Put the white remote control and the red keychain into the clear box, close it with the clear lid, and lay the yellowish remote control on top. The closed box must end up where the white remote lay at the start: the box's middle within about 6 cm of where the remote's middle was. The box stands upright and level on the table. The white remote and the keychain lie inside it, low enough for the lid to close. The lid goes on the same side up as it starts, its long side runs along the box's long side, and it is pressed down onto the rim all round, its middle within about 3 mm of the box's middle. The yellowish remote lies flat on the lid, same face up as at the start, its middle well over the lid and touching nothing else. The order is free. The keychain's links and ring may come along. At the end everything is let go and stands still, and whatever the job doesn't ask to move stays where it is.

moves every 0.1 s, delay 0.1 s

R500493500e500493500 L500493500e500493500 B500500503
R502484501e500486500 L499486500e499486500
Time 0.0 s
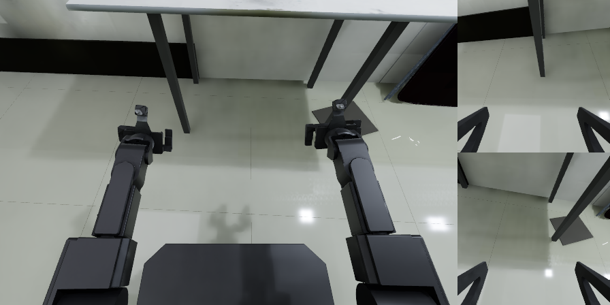C560 R576627354510552584598483499099e581605236 L439632351491554583599515501099e432606235

R502477501e500479500 L500480500e499479500
R501472501e500474500 L499474500e499474500
R501468500e500470500 L499470500e499469500
R501465500e500466500 L499466500e499466500
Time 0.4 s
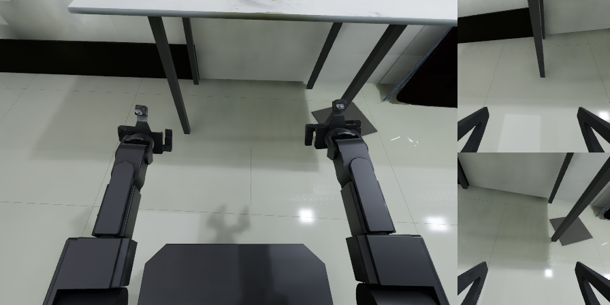C560 R575632349510553584598483499099e580611231 L437638346491555583599515501099e431612229

R501461501e500462500 L499462501e500462500
R501457501e500458500 L500459501e500458500
R501456501e499454499 L499459501e500454500
R500456502e498450499 L499459501e500450500
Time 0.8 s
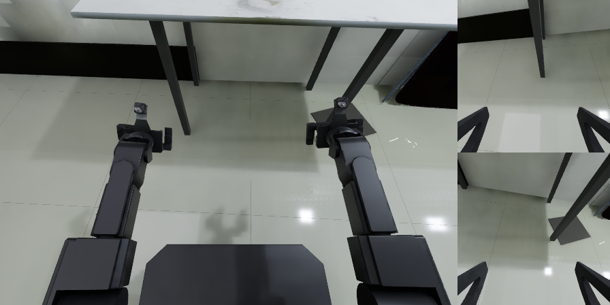C560 R579627344511554584598482498099e585608227 L442632342491555583599514501099e435608225

R499457502e497447499 L498459501e501446500
R500456503e496443499 L498459501e502443499
R500455503e495439499 L498459501e504439499
R500454504e494436499 L498459501e504435499
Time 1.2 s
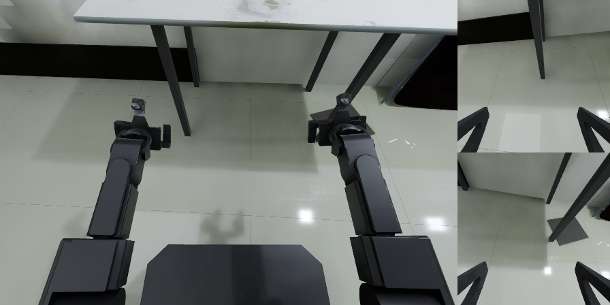C559 R576620350511554583598482498099e582603233 L439624348491556583599515501099e431604232

R500460504e493439499 L499466501e505439499
R500466505e492442499 L499472502e507442499
R499465504e491439499 L499471501e508438498
R500469503e491442499 L498474501e508441498
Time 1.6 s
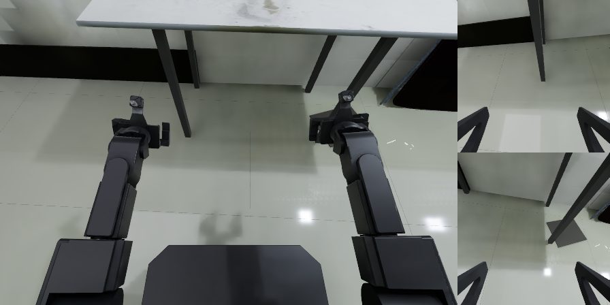C560 R576621346512553584598482498099e582607229 L438626344491555583599515501099e429607228

R500464504e491438499 L499470501e508437498
R500468503e491441499 L498473501e508440498
R500463504e491437499 L499469501e508436498
R500466503e491440499 L498472501e508439498
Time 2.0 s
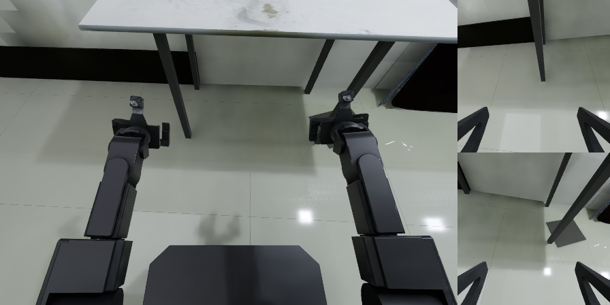C560 R573616351511554584598482498099e580601235 L436621349491555583599515501099e427602233

R500469504e491443498 L499475501e508442498
R500465504e491439499 L499471501e508438498
R500469503e491442499 L498474500e508441498
R500465503e491438499 L499470501e508437498
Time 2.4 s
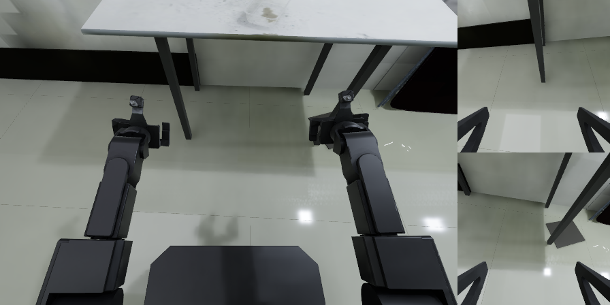C560 R579617348511553584598482498099e586602232 L442621347491555583599515501099e433603230

R500468503e491441499 L498473501e508440498
R500463504e491437499 L499469501e508436498
R500467503e491440499 L498472501e508439498
R500469504e491443499 L499475501e508442498
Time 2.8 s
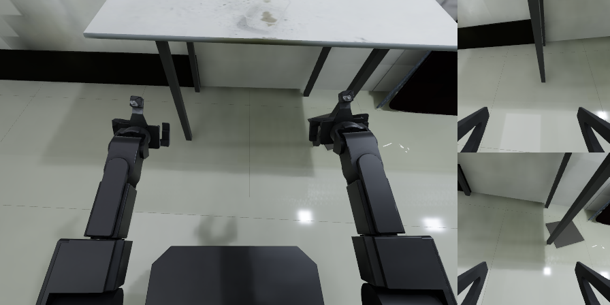C560 R577622348511554584598482498099e584608232 L439627346491555583599515501099e431608230

R500466504e491439499 L499471501e508438498
R500470503e491442499 L499474500e508441498
R500465503e491438498 L499470501e508437498
R500468503e491441499 L499474501e508440498
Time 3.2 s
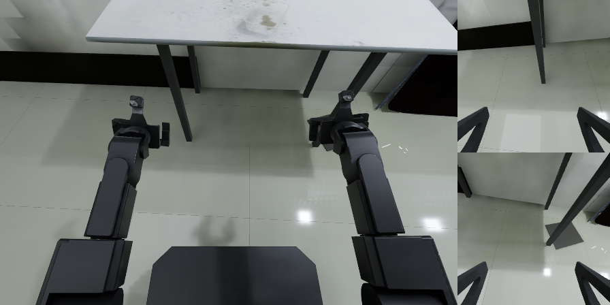C561 R578621350510553584598482500099e586606233 L440625346490555583599515502099e433607229

R500464504e491437499 L499469501e508436498
R500467503e491440499 L498472501e508439498
R500470504e491443499 L499475501e508442498
R500466504e491439499 L498471501e508438498
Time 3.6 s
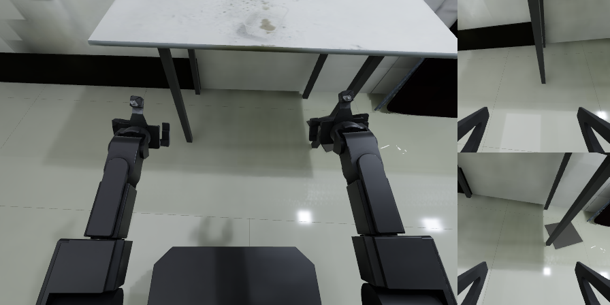C560 R582620352511553584598482498099e588605235 L444624350491555583599515501099e435606234

R500470503e491442499 L498474500e508441498
R500465503e491438499 L498470501e508437498
R500469503e491441498 L498474501e508440498
R500464504e491437499 L498469501e508436498
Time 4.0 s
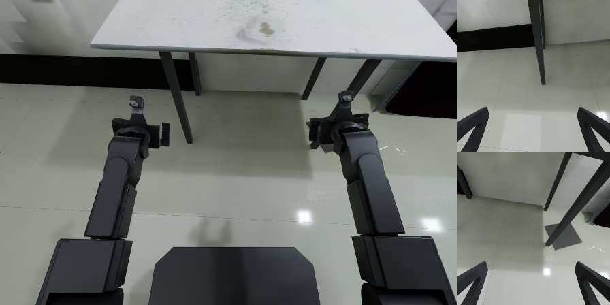C560 R573619350511553584598482499099e581604233 L436623347491555583599515501099e428605231

R500467503e491440499 L498473501e508439498
R500470504e491443499 L499475501e508442498
R500466504e491439499 L498471501e508438498
R500470503e491442499 L498474501e508441498
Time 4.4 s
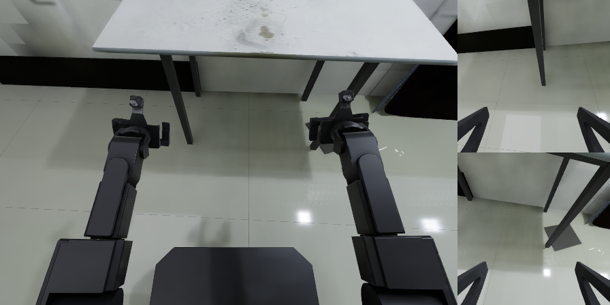C559 R572617354510553584598482499099e579603237 L435622350491555583599515502099e427603234

R500465503e491438499 L498470501e508437498
R500468503e491441499 L498473501e508440498
R500464504e491437499 L498469501e508436498
R500467503e491440498 L498473501e508439498
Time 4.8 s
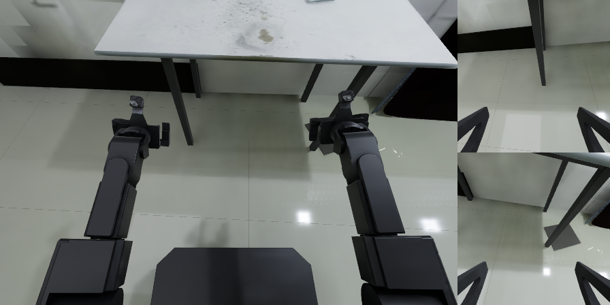C560 R574616346511554584598482498099e581602230 L437621344491555583599515501099e428602228

R500470504e491443498 L499475501e508442498
R500466504e491439499 L498471501e508438498
R500470503e491442499 L499474501e508441498
R500465503e491438498 L498470501e508437498
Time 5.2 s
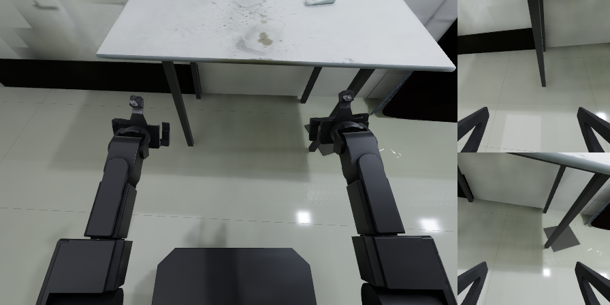C560 R578618348512553584598482497099e583603231 L440622347492555583599515500099e431604231

R500469503e491441498 L498473501e508440498
R500468504e491441498 L498474501e508440498
R500471503e491444499 L498477501e508443498
R500474503e491447498 L498479501e508446498
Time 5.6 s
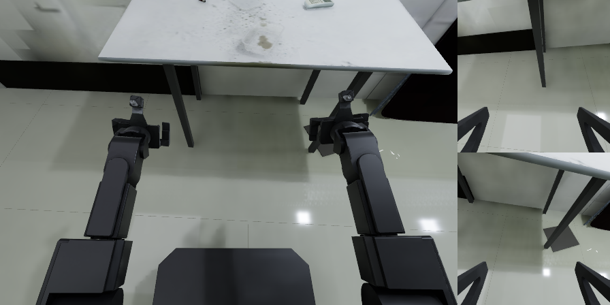C560 R575619350511553584598482498099e582605233 L438623347491555583599515501099e429605231

R500477503e491450499 L498483500e508449498
R500481502e491453499 L498485499e507452498
R500484501e492455499 L499486499e507455499
R500483501e492458499 L500486499e507458499
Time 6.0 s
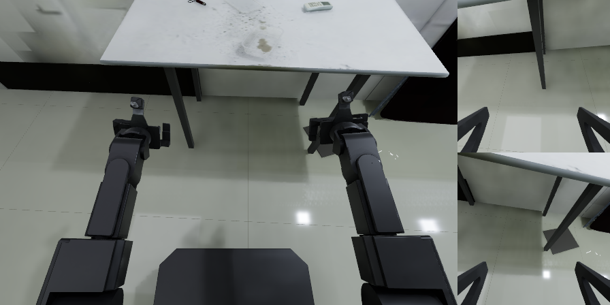C560 R579621350511552585598482498099e585606232 L441626348492554584599515500099e433607231

R500483501e493461499 L500486499e507461499
R499483501e493464499 L500484500e507464499
R499483500e493467499 L499484500e505466499
R499483500e494470499 L499484500e504469499
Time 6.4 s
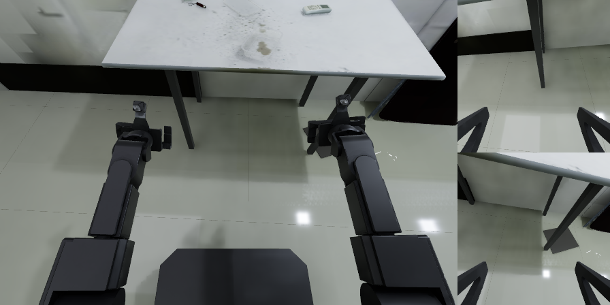C560 R579620351511552584598482499099e585602234 L441625349492555583599514500099e433602232

R500483500e496472499 L499484500e503472500
R500484499e497475499 L500483500e503475500
R500484499e498478499 L500483500e502477500
R500485499e499480499 L500483500e501480500
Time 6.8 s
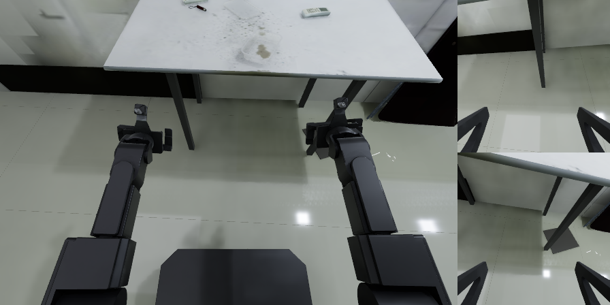C560 R578625352510552584598482499099e584605234 L441631348491555583599514501099e434605232

R500487499e499483499 L500485500e501483500
R500489499e499486499 L500488500e501486500
R500492499e499489499 L500490501e501489500
R500495499 L500493501
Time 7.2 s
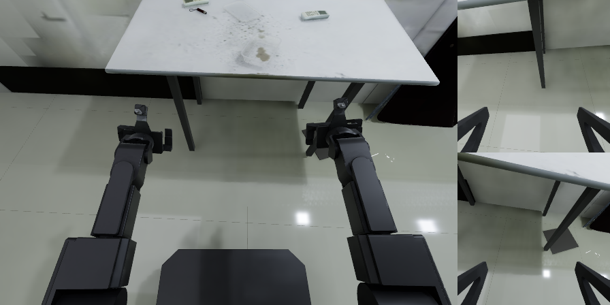C560 R577626349511553584598482498099e581606231 L439632347492555583599514500099e432606230

R499496500 L500495501
L500498501
L500497501
R499498500 L500497501
R499498500 L500497501
L500497501
L500498501
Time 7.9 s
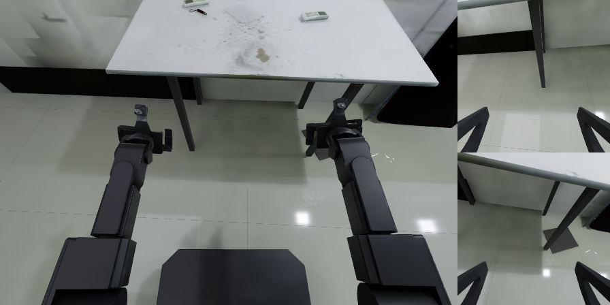C560 R577627349511553584598482498099e581606231 L439632347492556583599514500099e432606230

hold
hold
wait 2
R498497499498497500500 L499498499498503501500
R497496497496494499500 L499496498496507501500
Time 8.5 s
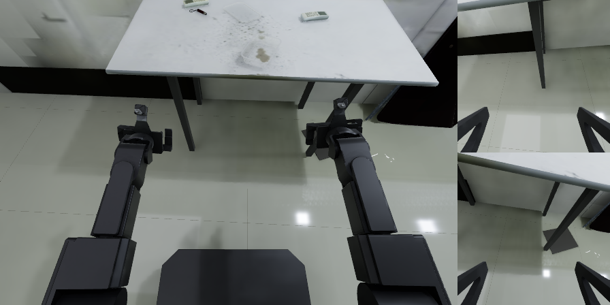C560 R576626349510553584598482499099e582605231 L440632347493556583599514499099e430606230

R496492492491487498500 L494491497493514502500
R497489488487481497500 L490488496491520504500
R500483489487479496500 L486482498490523506500
R497481491486478496500 L491480499489525505500
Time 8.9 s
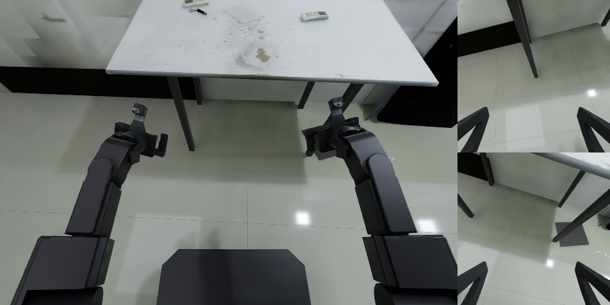C560 R572627343494568573596484523099e589602232 L439632343509567574595515474099e420602232

R495478494487477496500 L490481499490525506500
R496479493487477496500 L488486497489524506500
R497483491486478496500 L487492495486523506500
R497486491485478496500 L486493495486523506500
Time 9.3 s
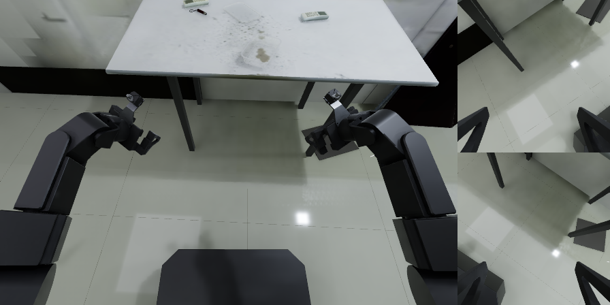C560 R567620338474582551581491557099e602595240 L438624341530578555577514438099e403591241

R499491491486478493500 L485492496487523506500
R501492491488479491500 L484494495486522506500
R499492489491478489466e529462530 L484494496488522507500
R498491490494477487466e529458531 L484494496490522509500
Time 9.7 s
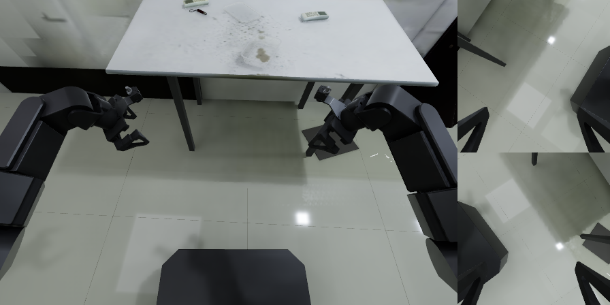C560 R563616332468591527560497580099e608588249 L436620338539587530551507414099e395580253

R502490487495475484480 L484492495494522510460
R496487488497475486500 L485492495498523511460
R493488488497475487500e514459532 L486491494500524512460
R496487488497475487500e517446536 L485491495500524512465e493473518
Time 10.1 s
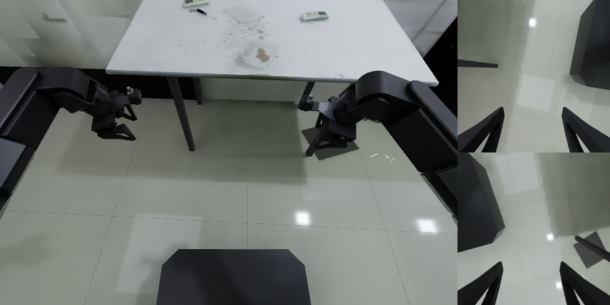C560 R558613326480598508523497597064e615573263 L433616335532594509510506401057e392567266

R502484489498476484500 L487489496501524511481e486458519
R498485488498477486500 L484486495501524513494
R496491489498482491500 L486482492502526513500
R501493494499489494500 L491483493503528513500
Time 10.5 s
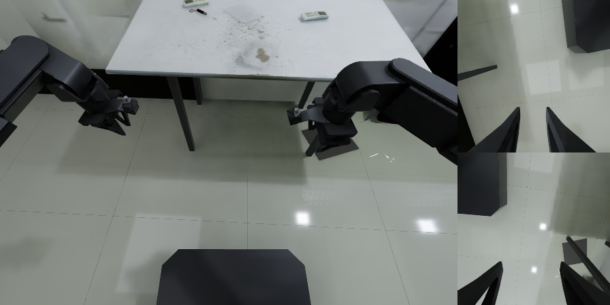C560 R555608321496600501488499599064e618556276 L428613334519598501475505403029e389553274

R505496497499496497500e504477509 L496485490501528511500
R506497499e505476507 L498487489501527511500e497444516
R510496502 L494489491501519510500e498453511
R509497502 L490493492500512507500
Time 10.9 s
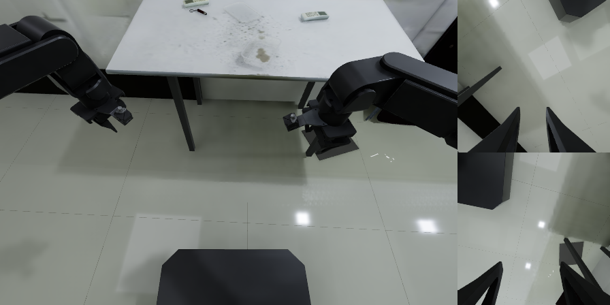C560 R554607319499600499480501598064e618549281 L427608332504600500441503419029e387534280

R506498501 L493499494499505503500
R506498501e504487502 L495502493
R505498501e503487502 L496500497
R506497503 L497501496
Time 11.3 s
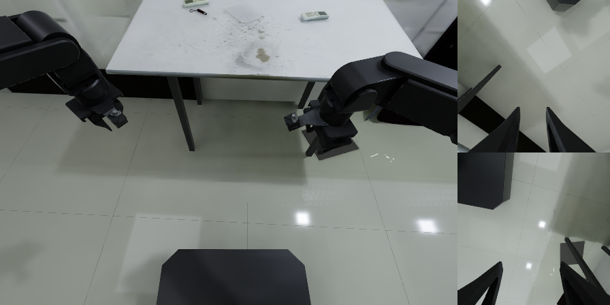C560 R555607319500600499481501598064e619547281 L425607332500600501435500424029e387528282

L497501496
L497501497
L496500497
L497500498
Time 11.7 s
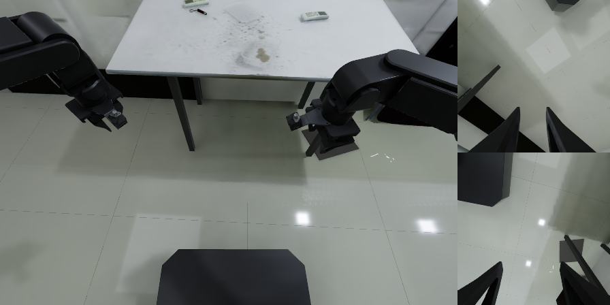C560 R555607319500600499481501598064e619545281 L425607331499600500435500424029e387528282

hold
hold
hold
hold
hold
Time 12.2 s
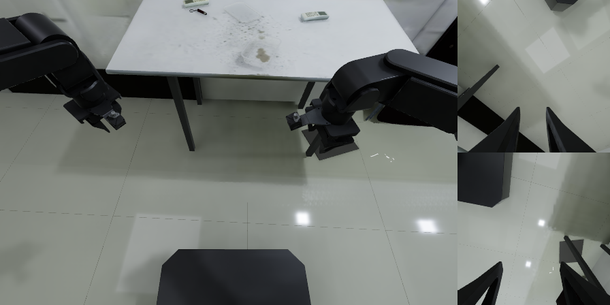C560 R555607320500600499481501598064e619545281 L424607331499600500435499424029e387528282

B505499500
B510498500
B515497500
B518496500
B520495500
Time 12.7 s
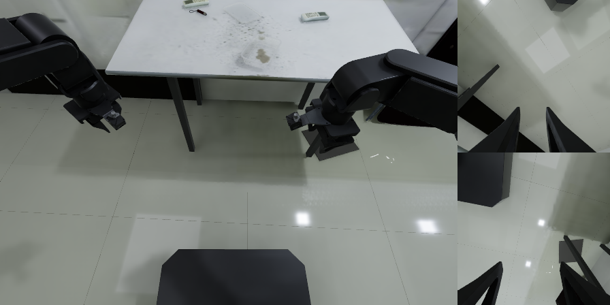C560 R557608320500600499481501598065e621546282 L426609331499600500436499424029e389529281

B520495500
B520495500
B520495500
B520495500
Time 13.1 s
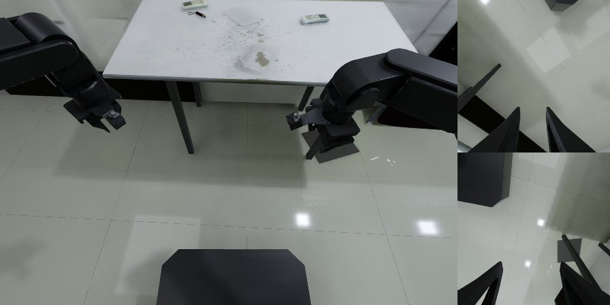C560 R558607321500600500481500598065e622545283 L426608331499600500436499423029e389528282

B520495500
B520495500
B520495500
B520495500
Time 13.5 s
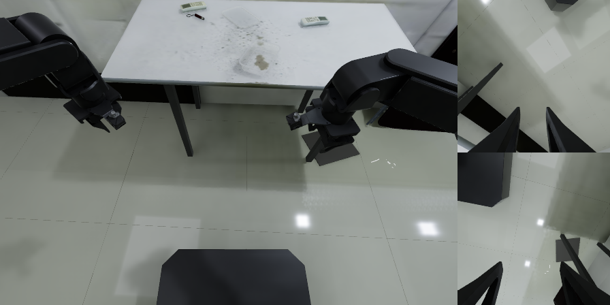C560 R561608324500600500481500598065e625546285 L430608335499600500435499424029e393529286

B520495500
B520495500
B520495500
B520495500
